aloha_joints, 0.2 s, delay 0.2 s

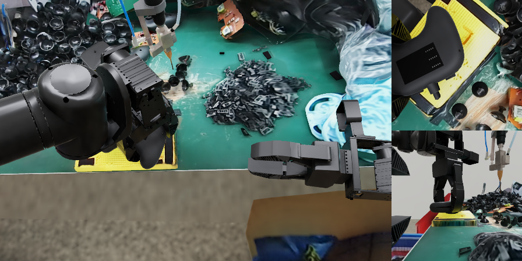R joints -47 -44 59 -68 -118 61 39, 445 -68 65, 9 100 0, 0 0 -100, 57. L joints -89 35 -101 -93 177 -9 77, 492 120 21, 1 0 -100, 66 -75 0, 66. Camera 180 1 710, 44 5 -90, 2 -100 -4
[-1.561, 0.614, -1.755, -1.620, 3.081, -0.165, 1.347, 0.70, -0.823, -0.763, 1.034, -1.195, -2.052, 1.067, 0.681, 0.60]

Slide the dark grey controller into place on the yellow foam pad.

[-1.448, 0.604, -1.627, -1.604, 3.019, -0.369, 1.411, 0.58, -0.823, -0.764, 1.034, -1.195, -2.052, 1.067, 0.681, 0.60]
